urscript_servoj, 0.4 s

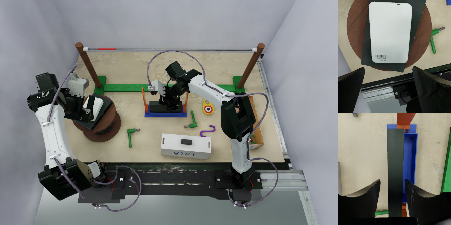R joints 37 118 98 -48 -28 -48, 335 16 93, -3 57 -82, 100 1 -3, 44. L joints 24 68 72 -71 19 36, 225 365 205, 47 -14 -87, -27 -96 1, 87. Camera -171 11 957, 48 -1 -88, 0 -100 1
servoj([0.6498, 2.0616, 1.7124, -0.8458, -0.4872, -0.8399]) # right
rq_move(127) # right
servoj([0.4201, 1.1800, 1.2502, -1.2317, 0.3286, 0.6223]) # left
rq_move(3) # left

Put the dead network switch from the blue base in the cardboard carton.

servoj([0.6500, 2.0669, 1.7604, -0.8626, -0.4800, -0.8328]) # right
rq_move(126) # right
rq_move(1) # left
